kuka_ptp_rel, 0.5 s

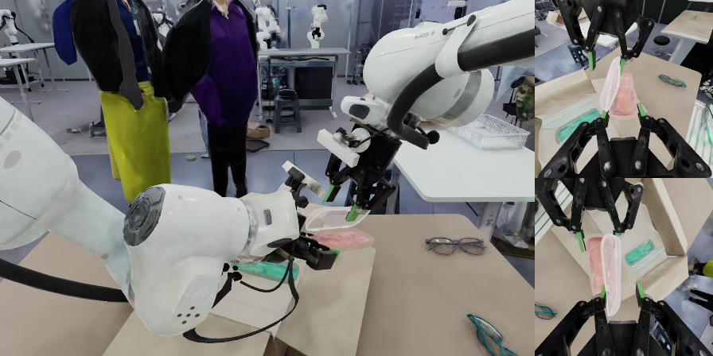R joints 44 -7 -22 -119 21 119 -113, 495 -138 212, -1 38 -92, 79 57 23, 57. L joints -63 1 12 -145 -3 205 4, 413 -92 180, 55 -65 -53, -77 -64 0, 59. Camera -99 -18 565, 90 3 -44, 3 -100 -2

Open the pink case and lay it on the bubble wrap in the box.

R: PTP_REL {A1 0.72, A2 -4.91, A3 0.36, A4 -8.68, A5 4.31, A6 13.70, A7 -3.12}
R: GRIP(0.9)
L: PTP_REL {A1 0.10, A2 -0.04, A3 -0.10, A4 -0.06, A5 -0.17, A6 -0.03, A7 0.13}
L: GRIP(40.1)
